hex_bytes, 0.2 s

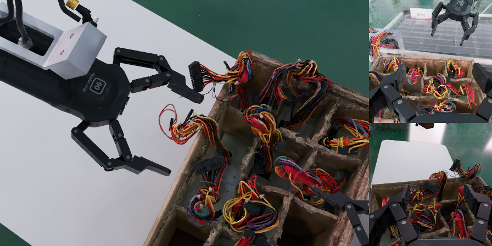R 130 573 98, -65 36 67, 66 -17 73, 78. L 5 533 183, 89 25 -37, -38 -2 -92, 95. Camera 999, 0 94 35, 100 0 0

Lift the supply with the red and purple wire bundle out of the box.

6CD8A284D8246AB70D56F7F57CB7F57C6789819000
